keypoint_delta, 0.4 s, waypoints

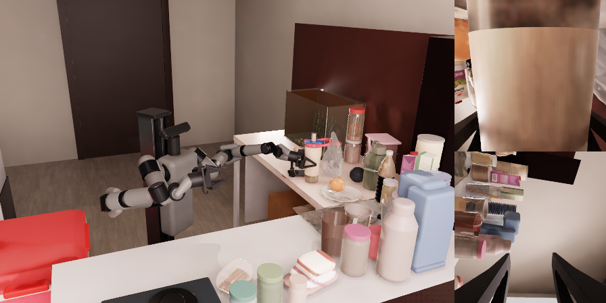R -8 585 1358, 96 -8 29, -12 -98 14, 39. L 452 766 1946, 97 20 -15, 15 0 99, 79. Base. Camera 878, 0 34 94, 100 0 0

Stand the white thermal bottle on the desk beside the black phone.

R500500500500505499499496500 L500500500502500510498501488 B500500500
